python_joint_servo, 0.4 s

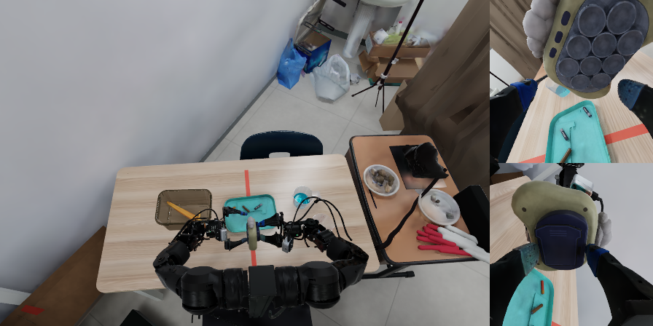R joints 29 46 -66 75 -21 -6 65, 229 -24 211, 0 100 -1, 50 1 86, 52. L joints -32 -38 63 61 16 -18 -70, 256 24 188, 2 -100 -1, -81 -1 -58, 92. Camera -109 45 1244, 53 -2 -85, -4 -100 0
right.servo_j([0.513, 0.811, -1.143, 1.308, -0.360, -0.107, 1.126])
right.gripper.move(0.052)
left.servo_j([-0.551, -0.672, 1.106, 1.057, 0.278, -0.311, -1.215])
left.gripper.move(0.092)

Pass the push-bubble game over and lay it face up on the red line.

right.gripper.move(0.011)
left.servo_j([-0.547, -0.643, 1.109, 1.083, 0.270, -0.327, -1.172])
left.gripper.move(0.089)
